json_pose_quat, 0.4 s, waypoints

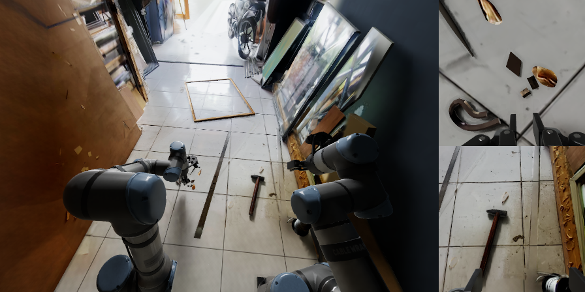R 377 -359 424, 46 0 -89, -1 -100 -1, 88. L 498 190 56, 0 0 -100, -75 -66 0, 21. Camera -80 -44 986, 70 4 -71, 9 -100 3
{"right": {"position": [0.377, -0.359, 0.424], "rotation": [0.003, -0.972, 0.005, -0.234], "gripper": 0.088}, "left": {"position": [0.498, 0.190, 0.056], "rotation": [0.002, 0.911, -0.412, -0.001], "gripper": 0.021}}

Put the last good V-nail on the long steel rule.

{"left": {"position": [0.494, 0.176, 0.038], "rotation": [0.001, 0.989, -0.148, 0.000], "gripper": 0.020}}
